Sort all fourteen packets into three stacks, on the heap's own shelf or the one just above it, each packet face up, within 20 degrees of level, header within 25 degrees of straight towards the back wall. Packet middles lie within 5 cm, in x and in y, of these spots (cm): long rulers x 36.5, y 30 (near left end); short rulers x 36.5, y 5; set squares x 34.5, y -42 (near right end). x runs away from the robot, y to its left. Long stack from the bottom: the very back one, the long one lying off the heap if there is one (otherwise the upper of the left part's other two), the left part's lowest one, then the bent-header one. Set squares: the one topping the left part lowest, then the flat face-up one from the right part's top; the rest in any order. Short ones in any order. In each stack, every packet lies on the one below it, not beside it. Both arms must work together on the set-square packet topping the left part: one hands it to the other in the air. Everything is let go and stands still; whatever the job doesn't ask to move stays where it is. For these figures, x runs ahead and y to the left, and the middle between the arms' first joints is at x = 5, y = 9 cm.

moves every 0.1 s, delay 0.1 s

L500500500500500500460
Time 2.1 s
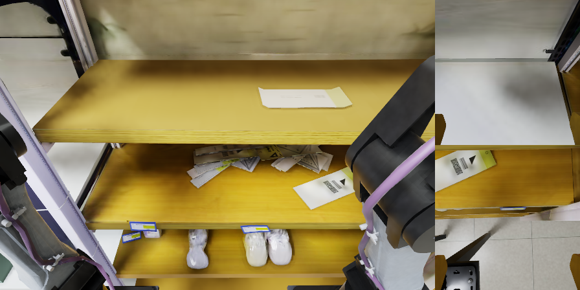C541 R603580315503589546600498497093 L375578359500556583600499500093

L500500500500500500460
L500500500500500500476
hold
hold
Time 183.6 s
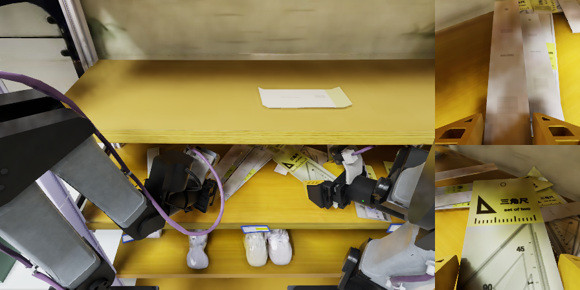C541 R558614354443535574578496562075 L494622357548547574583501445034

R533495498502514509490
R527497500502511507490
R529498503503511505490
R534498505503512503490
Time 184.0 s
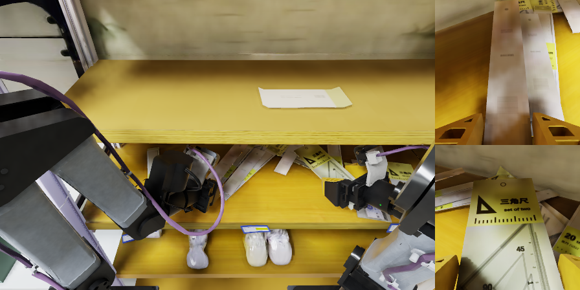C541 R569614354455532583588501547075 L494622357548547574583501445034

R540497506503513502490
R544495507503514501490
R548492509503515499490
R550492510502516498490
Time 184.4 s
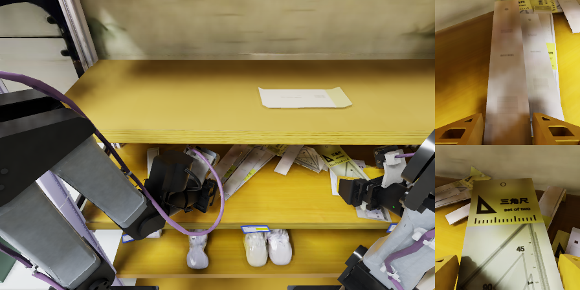C541 R580614354467531589594505533074 L494622357548547574583501445034

R552493509501517497490
R553494508500519497490
R548494507499517497490
R548495506499519498490
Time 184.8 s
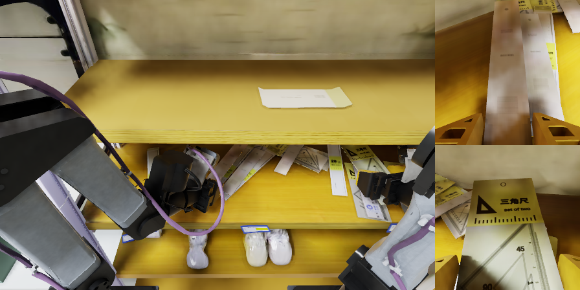C541 R594613356482532593598504517074 L494622357548547574583501445034

R550496504498520498490
R550501502498521498490
R549503501498521498490
R545507500498520498490
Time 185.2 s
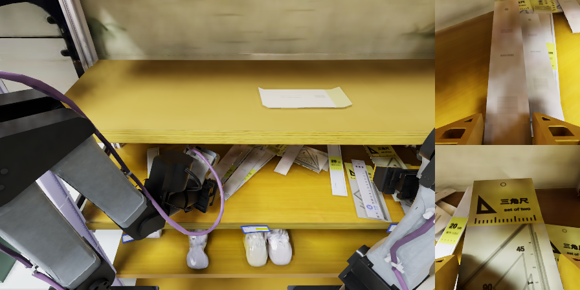C541 R606613357498536593600505500074 L494622357548547574583501445034

R543509498498519497490
R539510497498516496490
R536510497498514496490
R530509498499511495490
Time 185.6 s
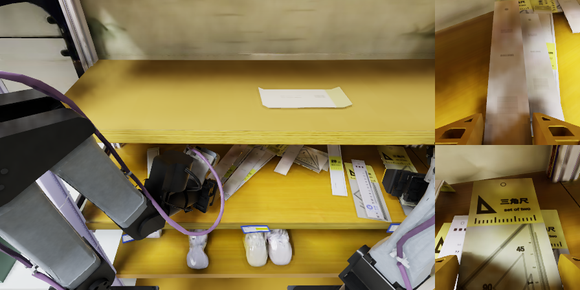C541 R615618356512541591598507484074 L494622357548547574583501445034

R526508498500510495490
R521503499501507495490
R517498500502505495490
R514499500501504495490
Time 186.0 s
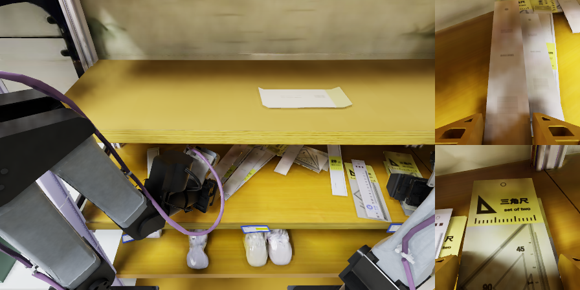C541 R619622355518543588597506477074 L494622357548547574583501445034

R512504501499503496490
R511508501498503497490
R510511501497502497490
R509511501497502497490
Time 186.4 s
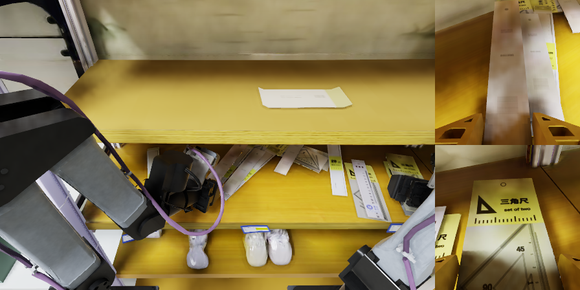C541 R620624354520545587597506475074 L494622357548547574583501445034

R509510501497501496490
R508509502498501496490
R508508502499501496490
R507507502499501496490
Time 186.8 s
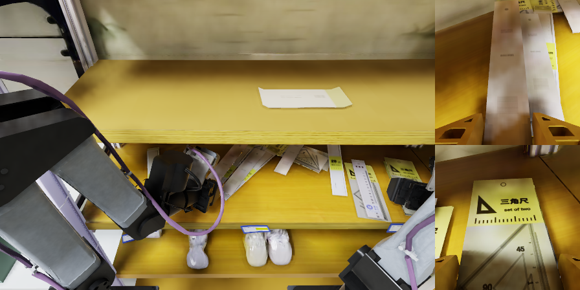C541 R621627354520548586596507474074 L494622357548547574583501445034

R508506503500500495490
R508504503501500494490
R508502504501500494490
R507501503501500494490
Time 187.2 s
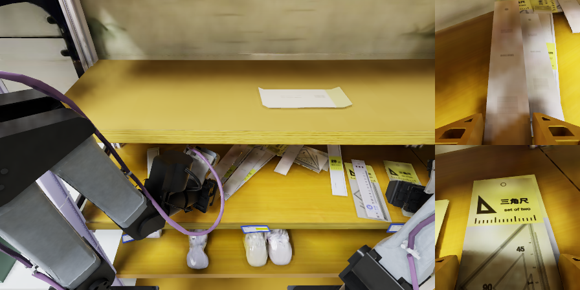C541 R621629354520549585596507473074 L494622357548547574583501445034

R506501503501500495490
R506501503501500495490
R505501502500500495490
R505501502500500496490
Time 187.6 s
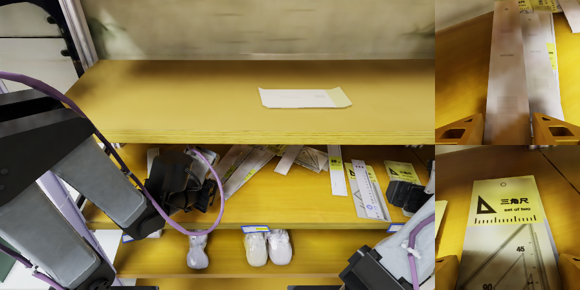C541 R622629354521548585596506473074 L494622357548547574583501445034

R504501502500500496490
R503501502
R502500501
hold
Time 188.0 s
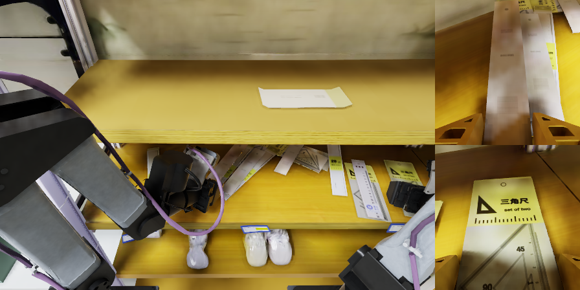C541 R623630354522547585596502474074 L494622357548547574583501445034

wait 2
R500501501 L501497499500500499500
R500503501 L502494497500499497500
R500503501 L503491494501499495500
R499503500 L504487492501498493500
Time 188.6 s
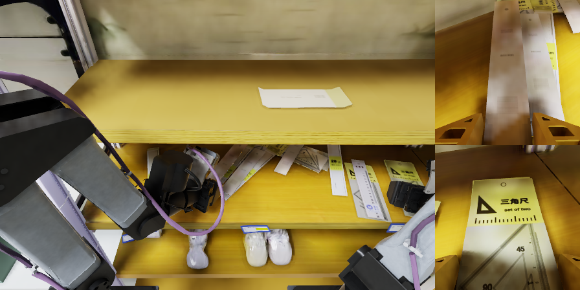C541 R623630355523547585596501473074 L494622357548547574584501445034

R499503499500500502514 L507481489501498489500
R499503499500500502512 L508475489501497485500
R498495499501500501509 L508477488498497482500
R499486499503500500500 L508479488496497481500
